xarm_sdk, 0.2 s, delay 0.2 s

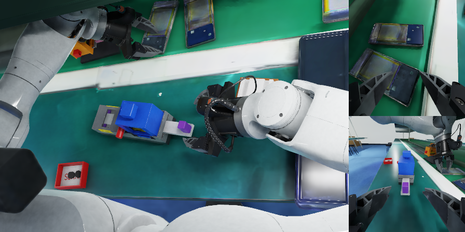R 293 38 84, 10 91 -41, 99 -11 1, 78. L 547 225 19, 19 -44 -88, -95 -31 -5, 61. Camera 19 -339 817, 32 48 -82, 17 -88 -45
right.set_servo_cartesian([293.4, 37.7, 84.3, 179.2, -65.8, 84.3])
right.set_gripper_position(838)
left.set_servo_cartesian([546.5, 224.9, 19.3, -177.0, -28.8, -73.1])
left.set_gripper_position(656)

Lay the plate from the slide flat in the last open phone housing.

right.set_servo_cartesian([293.4, 37.7, 84.2, 179.3, -65.8, 84.2])
right.set_gripper_position(847)
left.set_servo_cartesian([547.1, 225.3, 43.8, -176.9, -34.3, -73.7])
left.set_gripper_position(766)
